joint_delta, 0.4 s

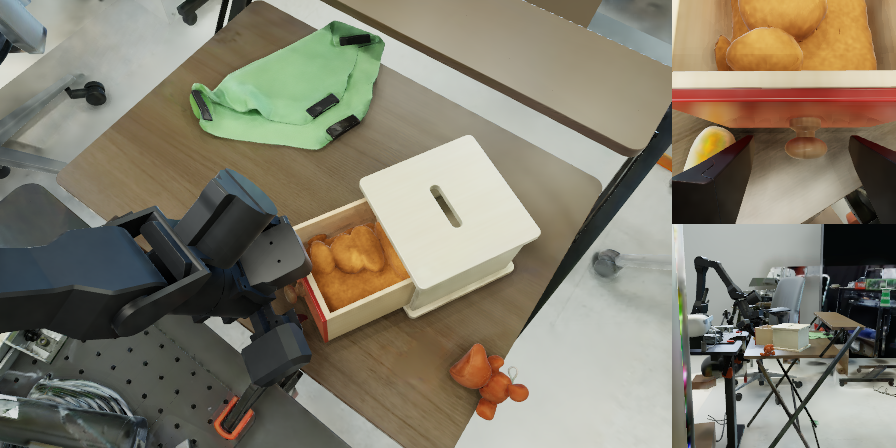R joints -8 97 41 -4 8 15, 349 -76 52, 47 -21 -86, -42 -91 0, 59. Camera 243 -241 610, 34 29 -90, 65 -76 0

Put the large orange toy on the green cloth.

R501439561365498501499
